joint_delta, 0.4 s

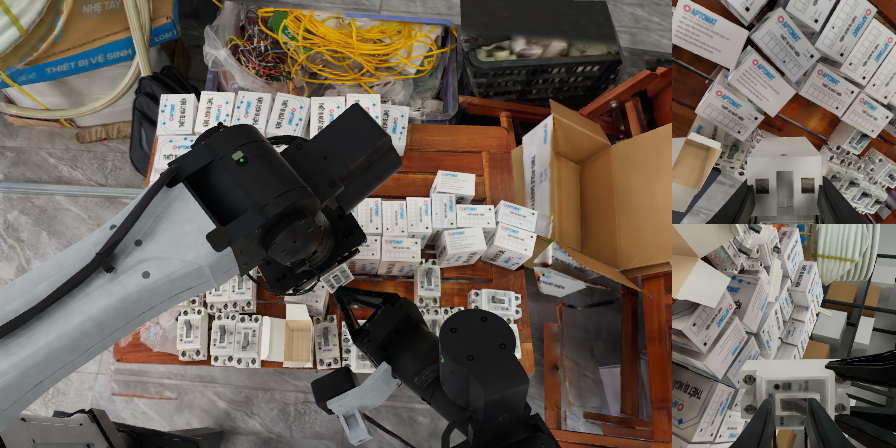R joints 29 47 23 -5 -24 -106, 219 -30 170, 51 75 -43, 18 39 90, 17. L joints -41 95 90 -73 -1 -82, 261 9 188, 17 -11 -98, 64 -74 20, 30. Camera 103 -36 703, 36 6 -93, 17 -99 0

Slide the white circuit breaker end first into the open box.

R492516500486510495499 L496499503498499495485
